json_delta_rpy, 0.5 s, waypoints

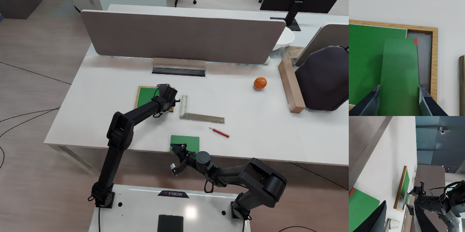R 240 11 96, 55 80 -24, 14 20 97, 39. L 547 91 57, 68 13 -72, 17 -99 -2, 52. Camera -101 -7 934, 53 3 -85, 7 -100 1

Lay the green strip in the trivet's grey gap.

{"right": {"position": {"x": 0.0, "y": -0.1, "z": -0.3}, "rotation": {"roll": -0.2, "pitch": -0.1, "yaw": 0.0}, "grip": 0.46}, "left": {"position": {"x": 39.0, "y": -18.7, "z": -11.3}, "rotation": {"roll": -0.7, "pitch": -1.0, "yaw": -8.2}, "grip": 0.41}}
